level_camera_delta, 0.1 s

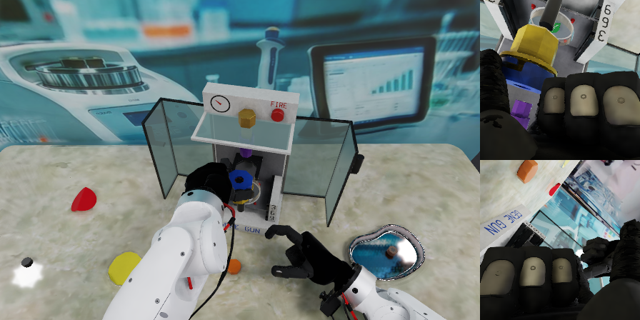R 70 594 299, -100 1 -10, 10 0 -100, 60, tips -52 -90 213, -52 -171 212, -15 -109 143, -2 -110 132, 8 -111 124. L -13 525 428, 61 65 45, -60 0 80, 55, tips -38 93 212, -39 170 211, -10 112 139, 3 112 130, 13 114 120. Camera 715, 0 72 70, 100 0 0

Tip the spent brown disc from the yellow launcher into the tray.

R500500500500500500503t500500500 L490501453501514500485t499501500i500500500l500500500
